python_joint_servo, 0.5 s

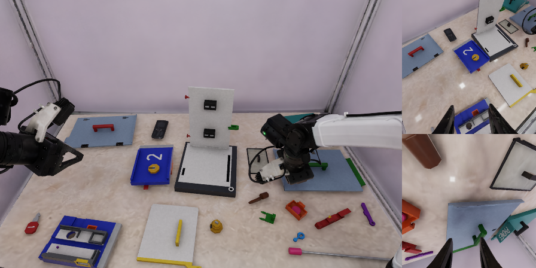R joints 33 102 68 -47 25 -68, 333 -272 72, 35 -27 -90, 93 20 30, 34. L joints -13 51 60 -53 16 15, 239 294 265, 60 -43 -68, -58 -82 0, 43. Camera -174 19 664, 76 -2 -65, -2 -100 0
right.servo_j([0.570, 1.774, 1.192, -0.819, 0.436, -1.194])
right.gripper.move(0.034)
left.servo_j([-0.230, 0.888, 1.050, -0.929, 0.283, 0.262])
left.gripper.move(0.043)

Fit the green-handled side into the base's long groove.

right.servo_j([0.558, 1.736, 0.987, -0.479, 0.799, -0.964])
right.gripper.move(0.035)
left.gripper.move(0.044)
